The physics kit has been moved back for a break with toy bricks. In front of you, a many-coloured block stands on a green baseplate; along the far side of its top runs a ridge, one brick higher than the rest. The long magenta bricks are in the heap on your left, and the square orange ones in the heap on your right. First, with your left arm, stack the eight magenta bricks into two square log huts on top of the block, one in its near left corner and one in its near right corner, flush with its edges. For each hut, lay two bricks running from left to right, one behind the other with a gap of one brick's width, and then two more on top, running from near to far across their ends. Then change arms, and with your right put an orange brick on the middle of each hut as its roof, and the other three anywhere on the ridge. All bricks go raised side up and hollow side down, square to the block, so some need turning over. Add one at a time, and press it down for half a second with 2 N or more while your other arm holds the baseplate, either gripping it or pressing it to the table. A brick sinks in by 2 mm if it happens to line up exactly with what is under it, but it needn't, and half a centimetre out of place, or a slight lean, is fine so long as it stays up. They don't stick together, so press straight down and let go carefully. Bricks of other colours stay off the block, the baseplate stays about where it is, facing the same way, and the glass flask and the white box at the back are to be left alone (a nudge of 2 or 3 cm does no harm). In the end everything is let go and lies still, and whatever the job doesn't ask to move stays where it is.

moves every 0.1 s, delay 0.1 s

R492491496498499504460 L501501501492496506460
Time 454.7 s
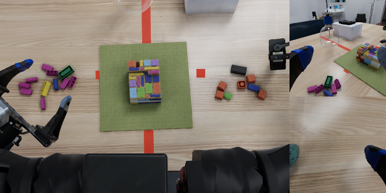C572 R579698343519578560597477498094e560642259 L452676316568487573573503432095e430641245

R486483492497499508460 L502504501483491512460
R471476486497498510460 L504500499480490513460
R462475479496499510462 L505498499480490511470e493481468
R450476475496499510474 L505497500479489509482e492482477
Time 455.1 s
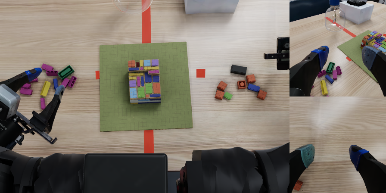C572 R571692338509583555599489500042e560642255 L452678318557515581582500442044e430637234

R444478473497499510489 L507501497477490509494
R441481471497498511500 L507499499477490507500
R440484471497498511500 L505499500477489505500
R446489474496499511500 L505499500477488503500
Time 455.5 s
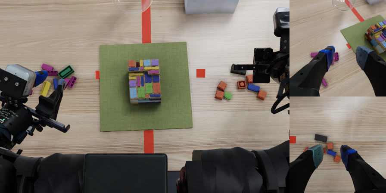C572 R550684327497586551600503501024e555643247 L454679318541548577590492457032e429633228

R453492476496499511500 L505501500476487502500
R467496482496500511500 L506500501476487501500
R475500487495500511500 L508500501476487499500
R489501493497501506500 L508501500476487497500
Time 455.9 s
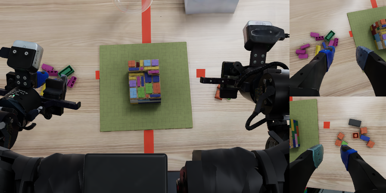C572 R534681319483587545598519501024e550644242 L454680317524575562597484481032e431637233

R497500497 L507501501476487496500
L505501500486492498500
Re505498499 L504501501496498499500
Re506498499 L503504497
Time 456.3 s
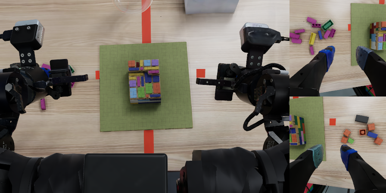C572 R532681318480587544597523500024e550644241 L455679319520586546598478500032e432642243

L502503497
L502503497
L501503497
L501503498
L500502499
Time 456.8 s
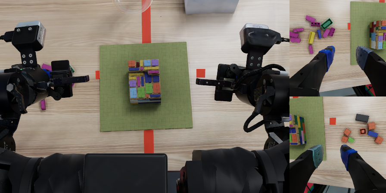C572 R532681318480588544597523500024e550644241 L456680318520587546597478500032e433642243

hold
hold
hold
R493501507504490498476 L492503502499500503500
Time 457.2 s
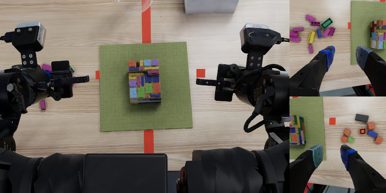C572 R532681318480588544597522500024e551644242 L456680318520587545597478500032e433642243

R487502514509480496476 L483505505498500507500
R483509519511476496488 L471515510499500509500
R482514522511476497500 L463524512499501509500
R482519521511477498500 L459532511498500509500
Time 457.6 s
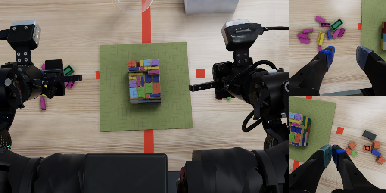C572 R526683323470582548594517528000e554644244 L449685320514589543599485499032e431642245

R484521521511477498500 L460533512499500509500
R486524518510477499500 L468529510499500509500
R487525518511478500500 L475525507498500509500
R489528516511478501500 L487517505499500505500
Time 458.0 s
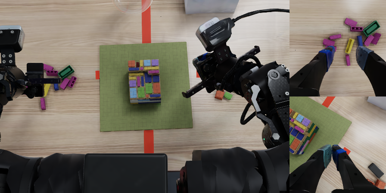C572 R518690330454574550579510560000e556644252 L435697323503592540600497499032e430642249

R489530515510478502500 L495513502
R492531514509478503500 L499506502
R493532512508479504500e501492551 L500502502
R497525508504488502500e500492539 L499498503
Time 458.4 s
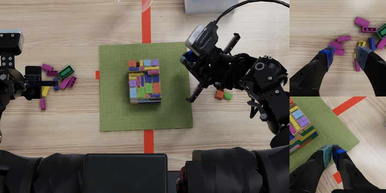C572 R511701335434562543556502583000e557643264 L433702323500592539600500500032e430642250

R503518505500496498500 L500498502
R503508504 L500499502
R499501504 L499499502
R498499503 L500499502
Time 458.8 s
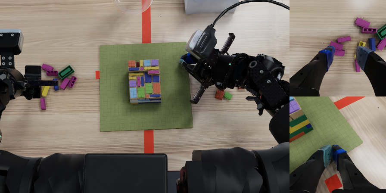C572 R512707336432562539550501586000e556642273 L433702323500592539600500500032e430642251

R498499502 L500499502
R499499502
R499499503
R499499503
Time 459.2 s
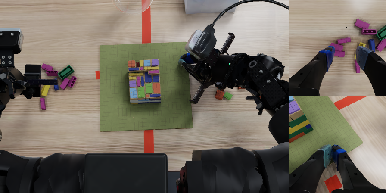C572 R512707337432562539550501587000e556642274 L433701324500592539600500499032e430642251

hold
hold
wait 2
L500506505
L500512511
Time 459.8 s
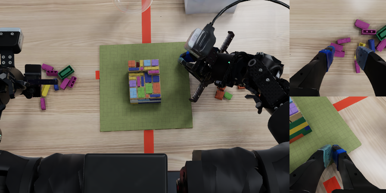C572 R512707337432561539550500587000e556642274 L433702324500592540600500499032e430642251

L500514507
L500513501
L500510498
L500508499
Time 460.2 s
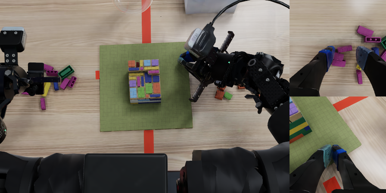C572 R511707337432561539550500587000e556642274 L433706327500592540600500499032e432643254

L500505501
L500504500
L500501500500501500482
L499500499500501500482
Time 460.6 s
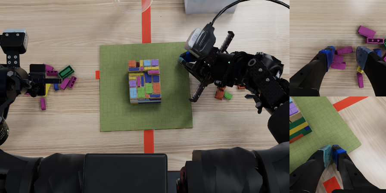C572 R511707337432561539550500587000e556642274 L433708327500592540600500499028e433644255

L499500500500501500490
L499500500500500500492
L499500499500500500492
L499500499500500500492
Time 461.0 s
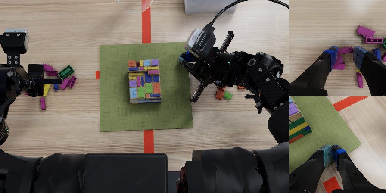C572 R511707337432561539550500587000e556642274 L433708327501592540600500498023e432644255

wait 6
L500495500
L500491500
L504483500
L507478500500501500490
L523474499501503500490
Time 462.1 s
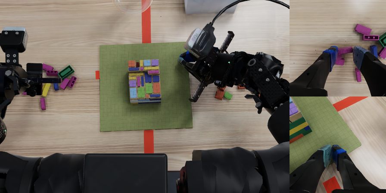C572 R511707337432561539550500587000e556642274 L434704326501592539600500498023e432643254

L536473498501503500490
L555477494501503499490
L568482491501503498490
L575487490501504498490
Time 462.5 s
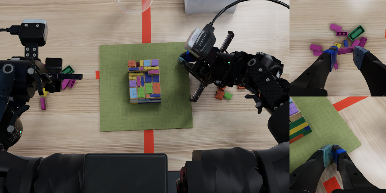C572 R511707337432561539550500587000e556642274 L448695325500592539600501496023e435644252

L574490491501504499490
L574494492501504498490
L573496492500504498490
L565500492500503499490
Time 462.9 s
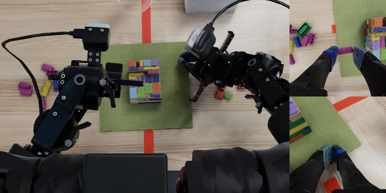C572 R511707337432561539550500587000e556642274 L476692322503592540600501492023e447649254

L557502492500503499490
L541503494500503500490
L532502497500503500490
L516504500
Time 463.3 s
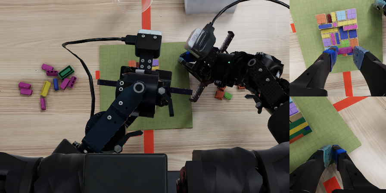C572 R511707337432561539550500587000e556642274 L496694319505592539599500488023e459650257

L507507501
L501507501
L501506500
L501503501
